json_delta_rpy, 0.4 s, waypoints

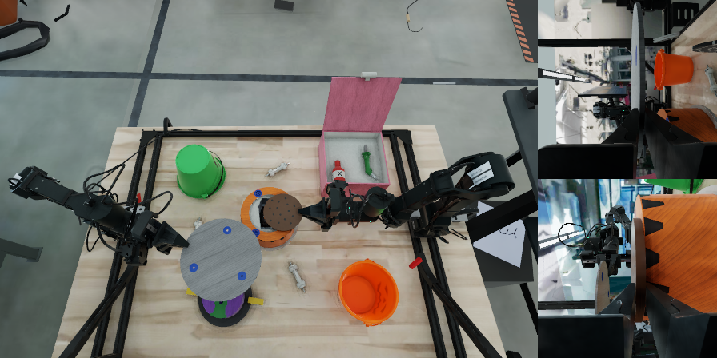R 6 -73 174, 1 100 -1, 0 -1 -100, 7. L -90 215 238, -34 -94 0, 0 0 -100, 4. Camera -254 5 919, 44 1 -90, -1 -100 -2

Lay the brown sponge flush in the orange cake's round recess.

{"right": {"position": {"x": 0.0, "y": -0.3, "z": -0.3}, "rotation": {"roll": -0.7, "pitch": 0.0, "yaw": 0.0}, "grip": 0.25}, "left": {"position": {"x": 0.1, "y": -0.1, "z": -0.1}, "rotation": {"roll": 0.1, "pitch": 0.0, "yaw": 0.1}, "grip": 0.00}}
